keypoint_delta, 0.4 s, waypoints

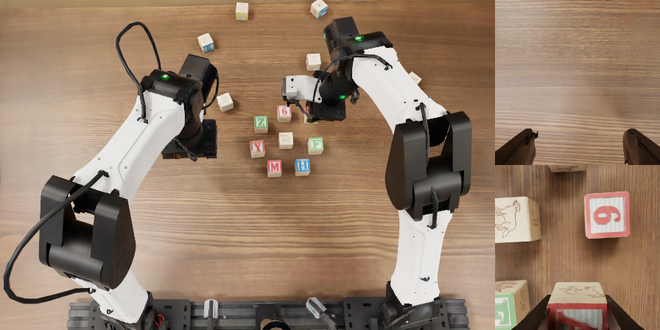R 130 837 401, -31 95 -2, 2 3 100, 29. L -120 790 291, -1 100 0, 100 1 3, 52. Camera 895, -1 95 32, 100 1 0

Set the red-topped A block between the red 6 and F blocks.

R499520499498500526494498468 L500500500505500500496500500
